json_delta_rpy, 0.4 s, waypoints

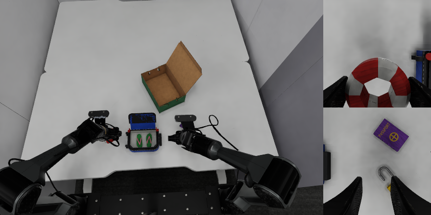R 245 -142 111, 37 -1 -93, -2 -100 0, 31. L 272 190 99, 26 0 -96, -3 -100 -1, 70. Camera -21 -36 939, 44 -2 -90, -5 -100 -1

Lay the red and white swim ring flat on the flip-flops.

{"right": {"position": {"x": 0.0, "y": 0.0, "z": 0.2}, "rotation": {"roll": 0.1, "pitch": -0.1, "yaw": 0.0}, "grip": 0.30}, "left": {"position": {"x": -6.1, "y": -142.8, "z": 4.5}, "rotation": {"roll": -0.9, "pitch": 0.0, "yaw": 0.6}, "grip": 0.66}}
